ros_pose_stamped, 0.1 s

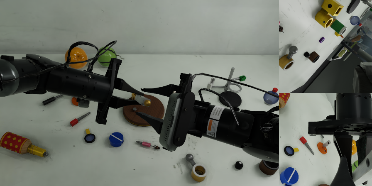R 355 6 193, 54 82 -20, 63 -23 74, 43. L 416 26 151, 19 -87 -46, 64 -25 73, 14. Camera 18 28 527, 74 -2 -67, -1 -100 1
right_pose: {position: {x: 0.3554, y: 0.0062, z: 0.1927}, orientation: {x: -0.466, y: -0.618, z: -0.631, w: 0.039}}
right_gripper: {position: 0.0432}
left_pose: {position: {x: 0.4158, y: 0.0264, z: 0.1512}, orientation: {x: 0.783, y: 0.342, z: -0.101, w: 0.510}}
left_gripper: {position: 0.0141}

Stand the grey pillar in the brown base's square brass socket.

right_pose: {position: {x: 0.3632, y: 0.0099, z: 0.1898}, orientation: {x: -0.476, y: -0.615, z: -0.628, w: 0.035}}
right_gripper: {position: 0.0429}
left_pose: {position: {x: 0.4157, y: 0.0263, z: 0.1511}, orientation: {x: 0.783, y: 0.342, z: -0.101, w: 0.509}}
left_gripper: {position: 0.0000}
